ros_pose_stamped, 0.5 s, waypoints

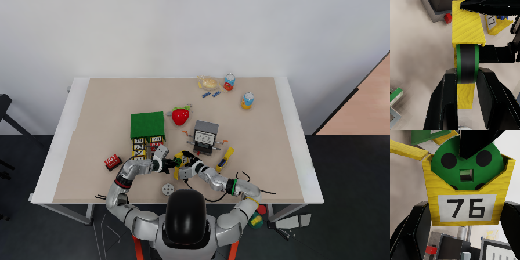R 331 35 100, 60 68 -42, 47 13 87, 62. L 300 79 111, 39 -70 -60, -59 -69 42, 17. Camera -108 -15 1107, 51 1 -86, 5 -100 2
right_pose: {position: {x: 0.3314, y: 0.0346, z: 0.0998}, orientation: {x: 0.404, y: 0.741, z: 0.523, w: 0.123}}
right_gripper: {position: 0.0618}
left_pose: {position: {x: 0.2998, y: 0.0789, z: 0.1114}, orientation: {x: 0.864, y: -0.227, z: 0.312, w: 0.323}}
left_gripper: {position: 0.0170}

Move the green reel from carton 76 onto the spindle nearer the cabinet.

right_pose: {position: {x: 0.3315, y: 0.0345, z: 0.0998}, orientation: {x: 0.404, y: 0.741, z: 0.522, w: 0.123}}
right_gripper: {position: 0.0579}
left_pose: {position: {x: 0.2708, y: 0.1091, z: 0.1222}, orientation: {x: 0.864, y: -0.228, z: 0.311, w: 0.323}}
left_gripper: {position: 0.0128}
